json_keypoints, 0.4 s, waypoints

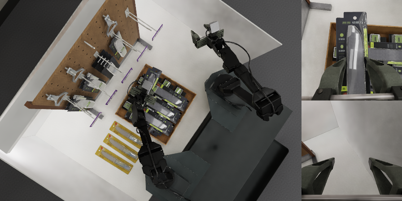R 288 -433 272, 75 -35 -56, -48 -87 -9, 69. L 342 -45 121, 8 -56 -82, -99 -15 1, 38. Camera 251 54 1436, 3 -4 -100, -82 -57 0
{"right": {"points": [197.7, -391.2, 339.6, 308.9, -394.7, 276.3, 266.6, -472.0, 268.3]}, "left": {"points": [332.8, 22.4, 219.7, 313.3, -49.2, 121.0, 370.9, -40.6, 120.5]}}

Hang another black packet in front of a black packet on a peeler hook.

{"right": {"points": [197.7, -391.2, 339.4, 308.9, -394.6, 276.3, 266.6, -472.0, 268.1]}, "left": {"points": [301.6, -22.2, 262.2, 351.5, -96.3, 181.5, 368.4, -86.5, 185.5]}}
